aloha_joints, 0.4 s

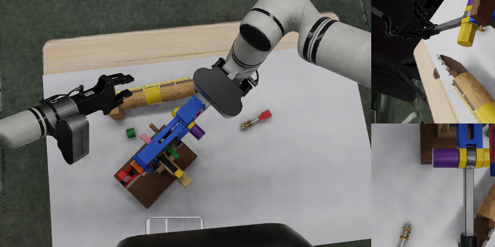R joints 76 95 -158 -51 95 60 -84, 386 -101 168, 2 7 -100, 77 64 6, 18. L joints -38 -92 168 38 163 -43 203, 409 115 153, 41 -73 -54, -59 25 -77, 33. Camera 147 14 1018, 19 -2 -98, -11 -99 0
[-0.663, -1.602, 2.925, 0.666, 2.839, -0.753, 3.552, 0.52, 1.323, 1.659, -2.756, -0.884, 1.659, 1.042, -1.466, 0.29]

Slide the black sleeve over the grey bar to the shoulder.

[-0.663, -1.602, 2.925, 0.666, 2.839, -0.753, 3.552, 0.53, 1.350, 1.672, -2.772, -0.934, 1.642, 1.042, -1.386, 0.00]
